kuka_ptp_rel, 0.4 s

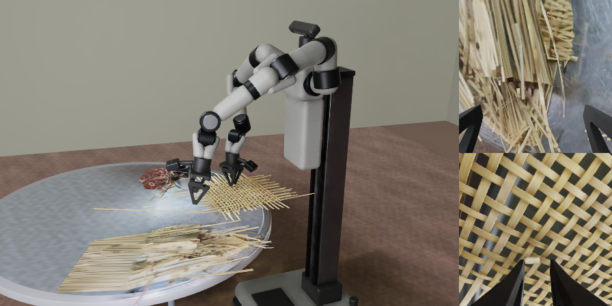R joints -30 57 -82 -130 -52 37 -66, 247 -90 21, 0 1 -100, 81 58 0, 22. L joints -85 26 -108 -50 105 43 -12, 507 269 160, 20 -5 -98, -29 -96 -1, 89. Camera 910 1703 847, -32 -88 -34, -94 34 0

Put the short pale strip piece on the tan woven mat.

R: PTP_REL {A1 -1.39, A2 1.45, A3 0.07, A4 -2.07, A5 0.72, A6 0.01, A7 -0.85}
R: GRIP(22.2)
L: GRIP(89.6)
